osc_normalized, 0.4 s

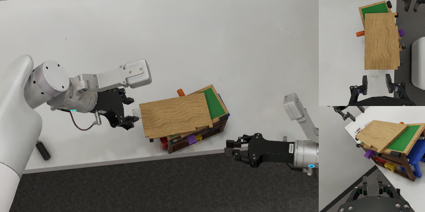R 475 -109 92, 27 93 -26, 80 -37 -48, 19. L 568 111 159, 10 -56 -82, -99 -14 -3, 37. Camera 193 89 1060, 38 -5 -92, -12 -99 0

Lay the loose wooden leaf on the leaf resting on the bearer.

[0.000, -0.002, -0.001, 0.000, 0.000, 0.000, 0.46, 0.036, 0.047, -0.048, -0.022, 0.011, -0.067, -0.04]
